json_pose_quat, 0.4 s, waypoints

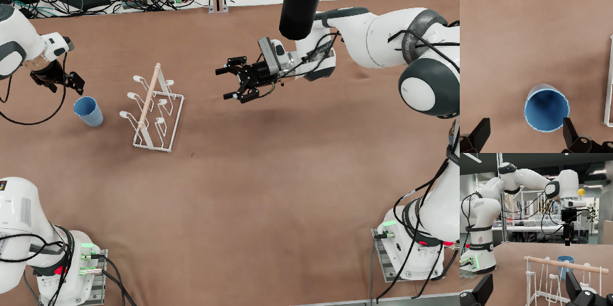R 427 27 255, -20 98 -1, 98 20 -1, 88. L 496 520 170, 2 -5 -100, -22 -97 5, 88. Camera -184 28 1153, 39 -2 -92, -7 -100 -1
{"right": {"position": [0.427, 0.027, 0.255], "rotation": [0.546, -0.453, -0.550, -0.441], "gripper": 0.088}, "left": {"position": [0.496, 0.520, 0.170], "rotation": [0.025, 0.993, -0.112, 0.011], "gripper": 0.088}}

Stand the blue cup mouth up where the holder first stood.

{"right": {"rotation": [0.545, -0.453, -0.550, -0.441], "gripper": 0.089}, "left": {"position": [0.489, 0.526, 0.188], "rotation": [0.023, 0.992, -0.121, -0.008], "gripper": 0.089}}
